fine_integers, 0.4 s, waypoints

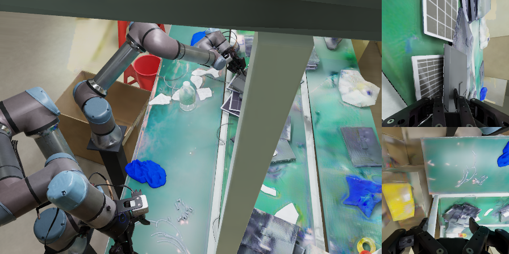R 375 -341 430, 47 -1 -88, 4 100 1, 88. L 662 767 64, 67 -42 -61, 56 -25 79, 25. Camera 543 -616 1320, -8 61 -79, 99 13 0
37520,-34102,43006,495,26496,-14,8759,66229,76683,6450,19475,11838,4964,2486

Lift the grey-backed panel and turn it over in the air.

37520,-34103,43007,496,26496,-14,8760,61883,78361,13875,19805,12096,4816,26
